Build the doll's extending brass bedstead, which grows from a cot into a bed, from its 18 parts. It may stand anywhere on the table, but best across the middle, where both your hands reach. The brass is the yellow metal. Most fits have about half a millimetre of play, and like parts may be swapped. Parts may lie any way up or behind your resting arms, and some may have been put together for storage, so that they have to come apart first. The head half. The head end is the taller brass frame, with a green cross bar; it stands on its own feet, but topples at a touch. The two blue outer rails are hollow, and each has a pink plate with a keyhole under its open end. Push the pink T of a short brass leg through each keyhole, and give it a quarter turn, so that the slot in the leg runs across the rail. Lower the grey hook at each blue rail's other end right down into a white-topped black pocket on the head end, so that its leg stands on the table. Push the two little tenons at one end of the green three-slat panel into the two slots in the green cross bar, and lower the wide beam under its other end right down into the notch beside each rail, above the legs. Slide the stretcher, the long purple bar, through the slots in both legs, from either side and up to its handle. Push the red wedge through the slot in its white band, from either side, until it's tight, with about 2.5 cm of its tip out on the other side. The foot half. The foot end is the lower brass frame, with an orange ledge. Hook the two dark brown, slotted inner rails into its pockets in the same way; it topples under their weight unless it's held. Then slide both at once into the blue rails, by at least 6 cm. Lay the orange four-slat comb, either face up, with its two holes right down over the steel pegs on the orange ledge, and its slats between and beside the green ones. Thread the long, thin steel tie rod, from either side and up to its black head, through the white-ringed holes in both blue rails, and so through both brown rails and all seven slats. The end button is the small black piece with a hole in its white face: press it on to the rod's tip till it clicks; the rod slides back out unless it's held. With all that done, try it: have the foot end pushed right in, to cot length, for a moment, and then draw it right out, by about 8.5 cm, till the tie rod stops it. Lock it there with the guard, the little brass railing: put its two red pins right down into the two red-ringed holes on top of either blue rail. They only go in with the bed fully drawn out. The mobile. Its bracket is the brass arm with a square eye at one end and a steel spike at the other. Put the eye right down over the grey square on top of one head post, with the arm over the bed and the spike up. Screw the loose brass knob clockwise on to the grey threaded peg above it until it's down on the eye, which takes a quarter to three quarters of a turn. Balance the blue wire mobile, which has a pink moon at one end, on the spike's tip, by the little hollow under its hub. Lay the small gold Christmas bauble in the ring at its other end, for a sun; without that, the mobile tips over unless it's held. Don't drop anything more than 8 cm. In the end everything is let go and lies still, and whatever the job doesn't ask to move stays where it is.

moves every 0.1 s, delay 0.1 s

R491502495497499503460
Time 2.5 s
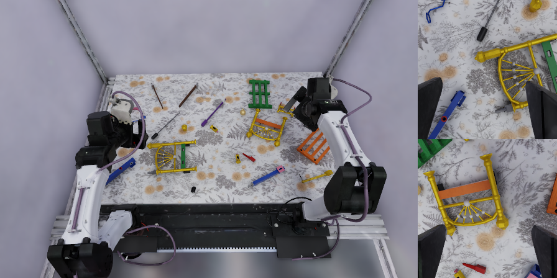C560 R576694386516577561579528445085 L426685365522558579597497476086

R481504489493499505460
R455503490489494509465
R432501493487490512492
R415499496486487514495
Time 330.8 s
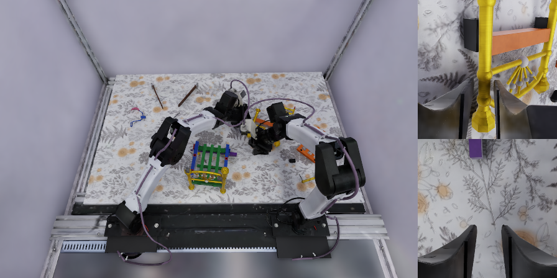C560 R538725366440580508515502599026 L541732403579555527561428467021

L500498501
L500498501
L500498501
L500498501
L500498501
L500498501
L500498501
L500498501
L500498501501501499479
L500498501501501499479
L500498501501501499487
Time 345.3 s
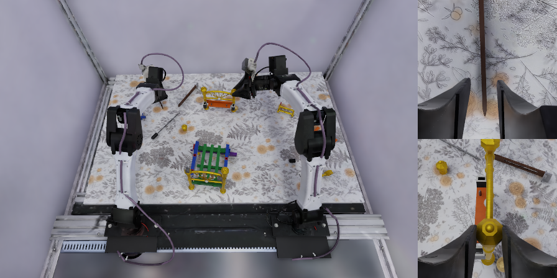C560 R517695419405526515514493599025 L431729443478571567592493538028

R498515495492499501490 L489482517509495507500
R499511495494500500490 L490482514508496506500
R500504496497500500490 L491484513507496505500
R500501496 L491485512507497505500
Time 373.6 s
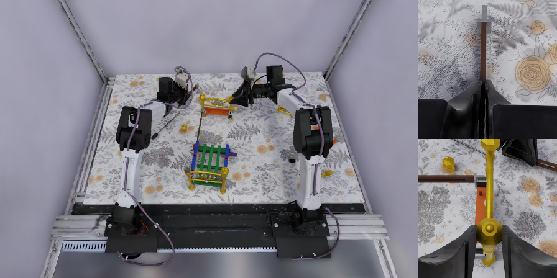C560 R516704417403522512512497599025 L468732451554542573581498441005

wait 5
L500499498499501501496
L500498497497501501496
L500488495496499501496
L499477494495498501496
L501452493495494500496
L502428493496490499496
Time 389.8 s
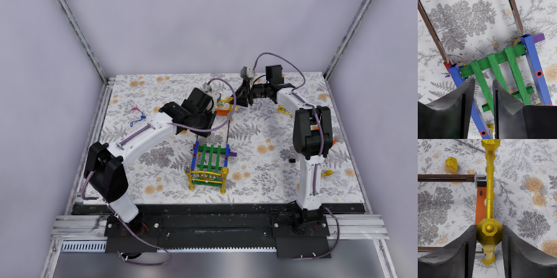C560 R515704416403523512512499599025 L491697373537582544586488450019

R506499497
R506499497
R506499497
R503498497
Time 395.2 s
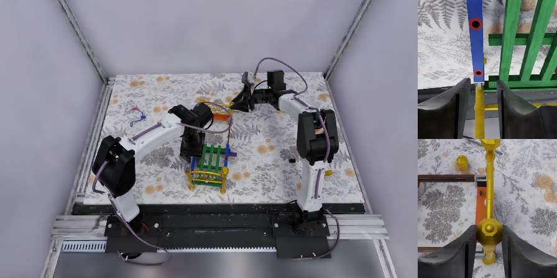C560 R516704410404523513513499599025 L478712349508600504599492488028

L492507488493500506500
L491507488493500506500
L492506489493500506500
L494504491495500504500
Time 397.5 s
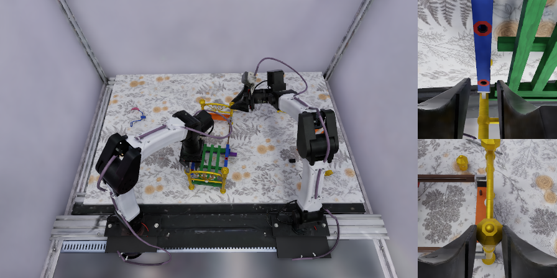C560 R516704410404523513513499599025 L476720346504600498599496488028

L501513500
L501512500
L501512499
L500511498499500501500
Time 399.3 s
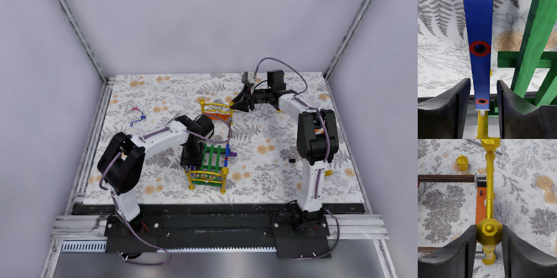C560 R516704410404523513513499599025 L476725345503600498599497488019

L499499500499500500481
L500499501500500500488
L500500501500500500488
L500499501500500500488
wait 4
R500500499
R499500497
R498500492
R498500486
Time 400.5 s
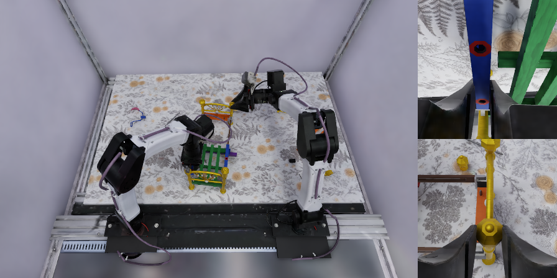C560 R516704410403523513513499599025 L476725345503600498599497488013

R497500481
R496500480499499499490
R495500480
R494500481
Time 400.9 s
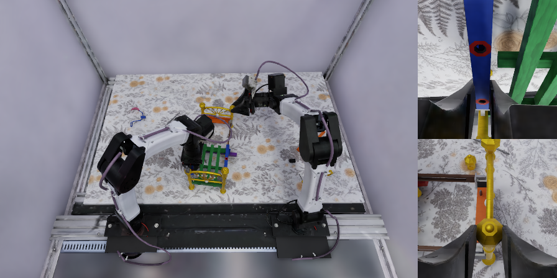C560 R516703404403523512512498599025 L476725345503600498599497488013

R495502479
R494503478
R493504476497500500490
R491504475496499500490
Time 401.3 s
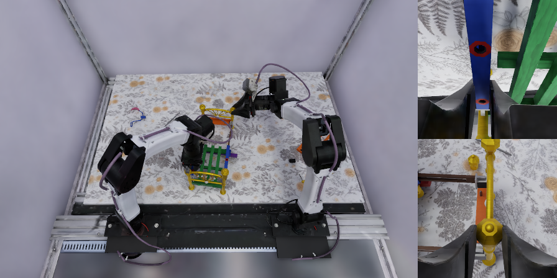C560 R516703401404523515514494599025 L476724344503600497599496487013

R490505476496498500490 L500500502
R489505479495497500490 L500500504
R488505478495496500490 L500500505
R487506477494495500490 L500500505
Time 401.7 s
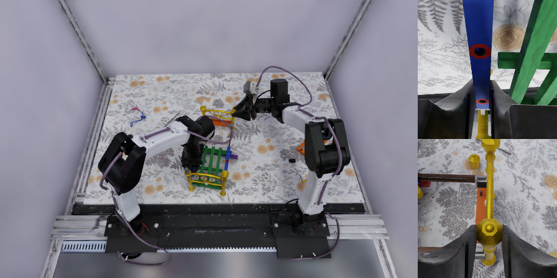C560 R517702399404523518516493598025 L476725343503600495599496486013

R487506475494495500490 L500499505
R487507475494495500490 L500499505
R487508475494495500490 L500499505
R486509476493494501490 L501500505502498500490
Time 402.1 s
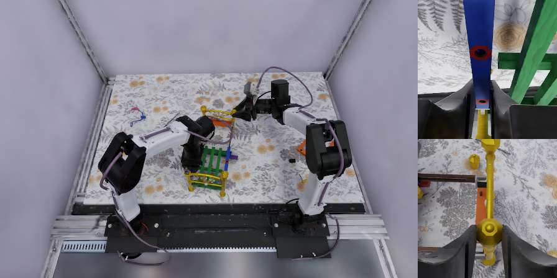C560 R517701398405523519518491598025 L476724343503600494599497486013

R485509477493494501490 L501500506503498500490
R485509477493494501490 L501500506503498500490
R485509478493494500490 L501500506503498500490
R485509478493493500490 L502500506503498500490
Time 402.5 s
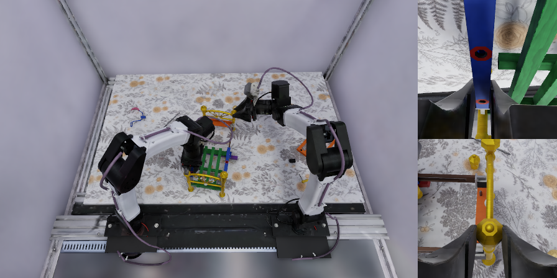C560 R517701398405523520518491598025 L476724343502600494599497486013

R485509478493493500490 L502500506503498499490
R485509478492493500490 L502500506502498499490
R486509479492494500490 L502500506502498499490
R486509479492494500490 L502500506503499499490
R487509479492494500490 L502500506503499499490
R487510479492494500490 L503500506503499499490
R487510479492494500490 L503500506
R487510479492494500490 L503500506503499499490
R487510479492494500490 L503500506503499499490
R487510479492494500490 L503500506503499499490
R487510479492494500490 L503500506503499499490
R487510479492494500490 L503500506503499499490
R500500500500500500490 L503500506503499499490
L503500506503499499490
L503500506503499499490
L503500506
L503500506
R500500500 L503500506
L503500506
L503500505
L503500505
L503500505
L502500506
L503500506
L503500505
L503500505
L503500506
L503500506
L503500505
L503500506
L503500506
L503500505
L503500505
L502500504502499499490
L501500501501500500490
L500500500500500500490
hold
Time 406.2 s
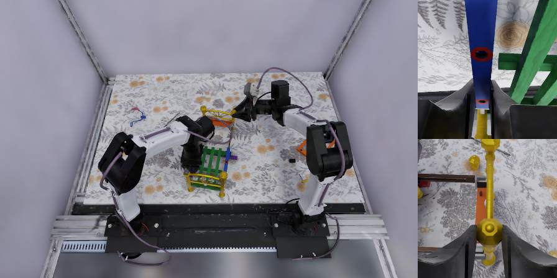C560 R517701398405523520518491598025 L475724343502600494599497486013

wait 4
R500500501
R501500501
R500501503499499501490
R500502504497499501490
R500504505496498501490
R500506506496498501490
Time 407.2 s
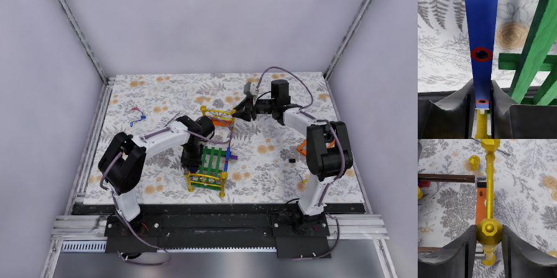C560 R517701398405523519517491598025 L476724343502600495599497487013

R500507506495498502490
R500509506494498502490
R501509505494499502490
R502509504495499501490
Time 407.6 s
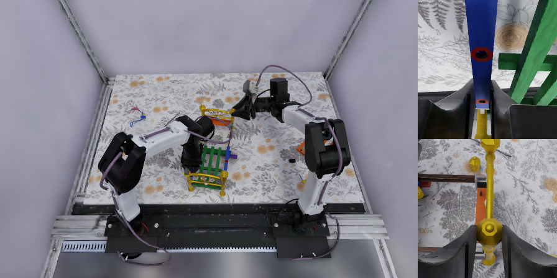C560 R516701400404523516515493599025 L476724343502600495599497489013

R502508502495500501490
R503508502495500501490
R503508502496500501490
R503508502496500501490
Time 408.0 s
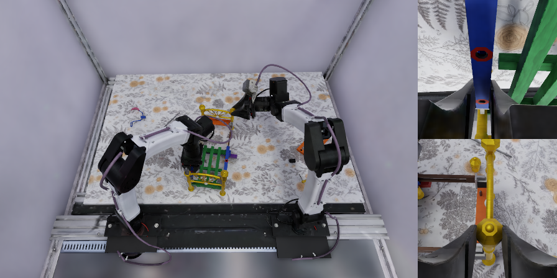C560 R516701400404523516515494599025 L476724343502600495599497489013

R503508501496500501490
R502506500496500501490
R502504500 L499500498
R501502499 L499500498
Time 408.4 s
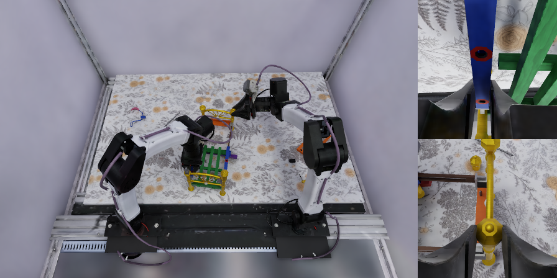C560 R516702400404522515515496599025 L476724343502600495599497488013

R500502499 L499500498
L499500498
L499500497
L499500498
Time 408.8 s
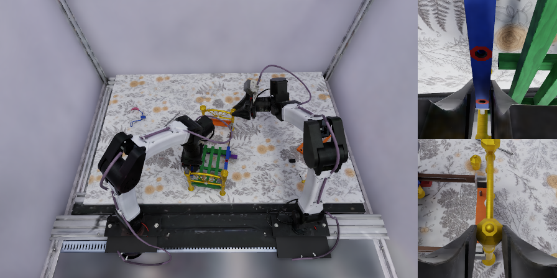C560 R517703400404522515515497599025 L476724343502600495599497487013

L499500498
L499500498
L499500498
L499500498
L499500498
L499500498
R500500499 L499500498
L499500498
R500499500 L499500498
R501499500 L499500498
R501499500500500500515 L499500498
R501499500500500500515 L499500498
R501499500500500500515 L499500498
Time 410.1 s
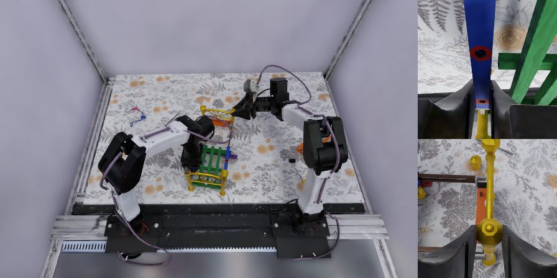C560 R516702398403520512512500599037 L476724344502600496599497487013

R503502507503503497500 L499500497
R504503510504505497500 L499500497
R504502510504505497500 L499500497
R503502510504505497500 L499500497
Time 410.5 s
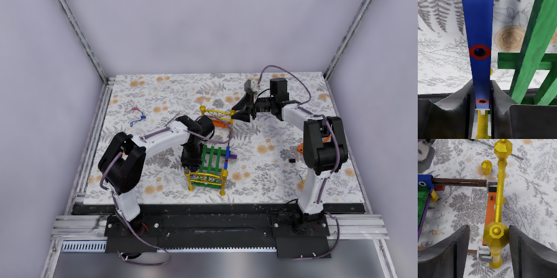C560 R516702398402519510511501599040 L476724344502600496599497487013

R503503509504504497500 L499500497
R504503509504504497500 L499500497
R508502504503502497500 L499500497
R512502499502500498500 L499500497
R521500493498500498500 L499500497
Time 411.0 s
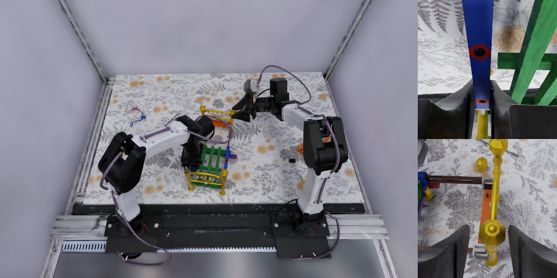C560 R516703399403522512512498599040 L476724344502600496599497487013

R529497490495500499500 L499500498
R531493494484502500465 L499500498
R528489498475503501465 L499500497
R515488506467503503476 L499500498
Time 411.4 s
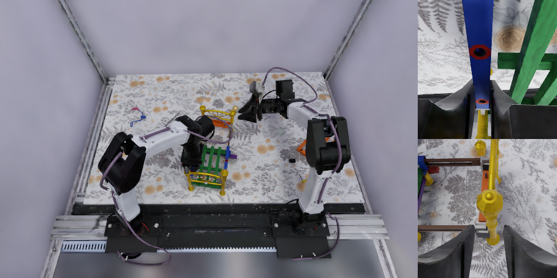C560 R525702400405526515517506598002 L476724344502600496599497487013

R505499510459503504500 L499500498
R496515509451504504505 L499500498
R491521506447504504500 L500500498
R486520503446505503500
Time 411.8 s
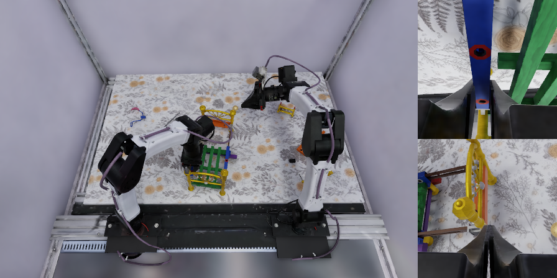C560 R526703408405530510522541589001 L476724344502600496599497487013

R483517504447505503500
R478517501448506503500
R475520499448505503500
R473522496447506503500
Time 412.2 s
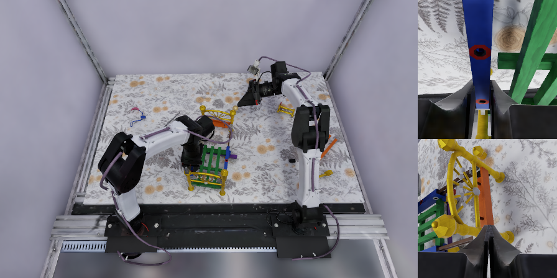C560 R521708412405531504526570567001 L476724344502600496599497487013

R472522498448506503500
R471522498450506503500
R469520500453506504500
R466521498463504504500
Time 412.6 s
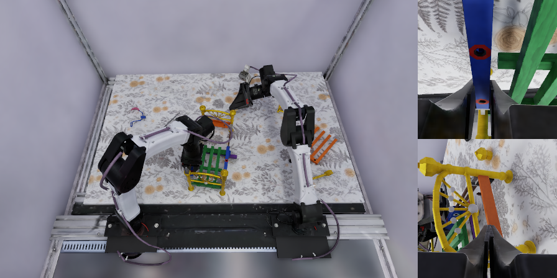C560 R513716414405532498530590532001 L476724344502600496599497487013

R463522495471502505500
R468517489480500504500
R475514483485499504500
R486510484489499503500
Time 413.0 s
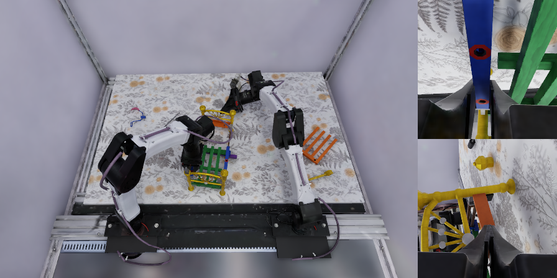C560 R502725411405531492531595507001 L476724344502600496599497487013

R495502490492499504500
R498485498499499505500
R499484499500499504500
R499484499500499504500
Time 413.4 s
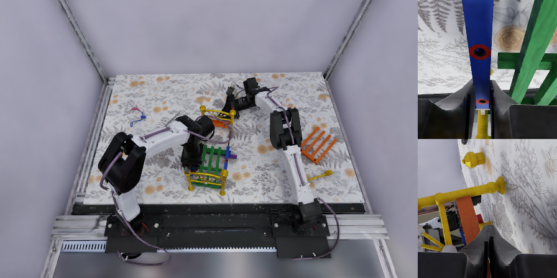C560 R501727410405531491531595504001 L476724344502600496599497487013

R500484499500499504500
R500485499500499504500
R500486499501499503500
R499488499
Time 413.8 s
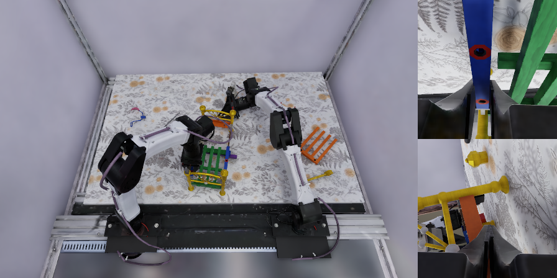C560 R501726409405529490528596502001 L476724344502600496599497487013

R500490500
R500492500
R500496500
hold
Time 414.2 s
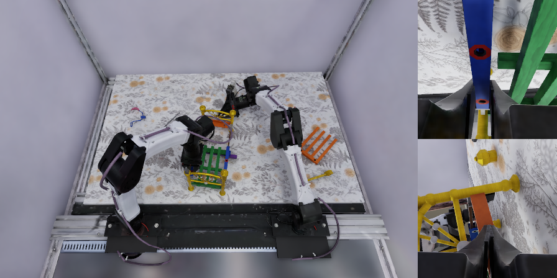C560 R501723410404527490527596504001 L476724344502600496599497487013

R500504499
R501505499
R501505499
R500505499
R500505499
R500504499
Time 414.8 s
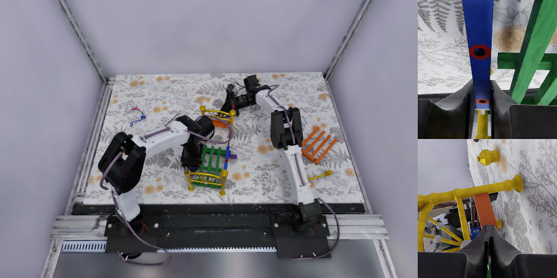C560 R501723409404527490527596504001 L476724344502600496599497487013

R501503500
R500503500
R500502500
R500502500
R500503499
R500503498
R499503495
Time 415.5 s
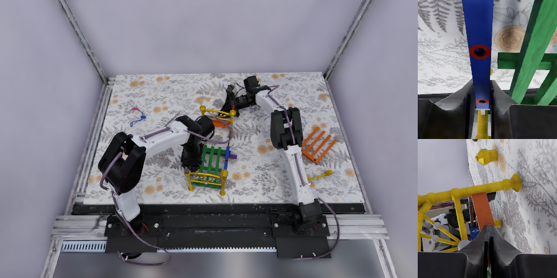C560 R501724409404527490527596503001 L476724344502600496599497487013

R499501493
R499496495
R498492497503501500500
R498492497503501500500
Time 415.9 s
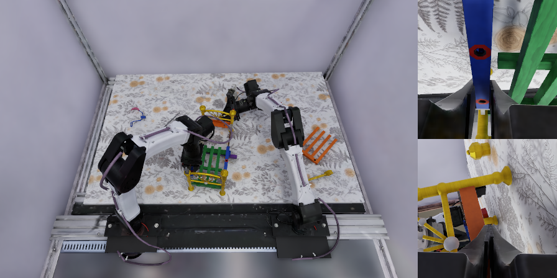C560 R502726406404527490527596502001 L476724343502600496599497487013

R497494497
R497495496
R496496494
R496497493
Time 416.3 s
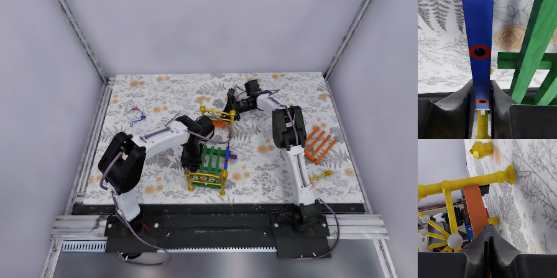C560 R502725406404527491527596504001 L476724343502600495599497487013

R496497493
R495497494
R495497494 L500501502
R496497494 L500501502
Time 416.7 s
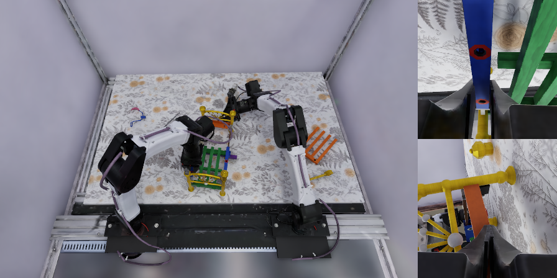C560 R502725405404527493527596505001 L476724343502600494599497487013

R496497494 L500501502
R496497494
R496497494
R496497494
